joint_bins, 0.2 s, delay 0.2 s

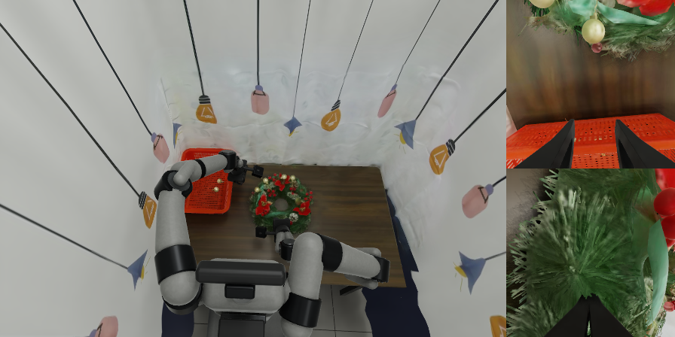R joints -17 60 -78 -129 -31 56 2, 328 -121 44, 67 11 -73, 73 4 68, 0. L joints -85 12 -104 -64 39 20 -47, 482 53 142, -1 -11 -99, -99 14 0, 33. Camera -106 -37 1244, 51 3 -86, 4 -100 -1

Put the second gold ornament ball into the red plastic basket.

128 128 127 129 127 129 129 0 129 119 130 132 127 133 128 95
